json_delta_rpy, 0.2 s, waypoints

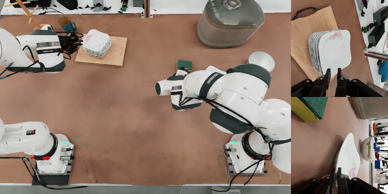R 400 -347 29, 34 -85 -41, 8 -41 91, 9. L 570 397 205, 60 -42 -68, 58 -35 73, 18. Camera -92 7 1032, 36 1 -93, 0 -100 -1

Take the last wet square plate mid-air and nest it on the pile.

{"right": {"position": {"x": -2.9, "y": 0.9, "z": 2.1}, "rotation": {"roll": 0.5, "pitch": 0.1, "yaw": -0.1}, "grip": 0.00}, "left": {"rotation": {"roll": 0.1, "pitch": 0.0, "yaw": -0.1}, "grip": 0.21}}
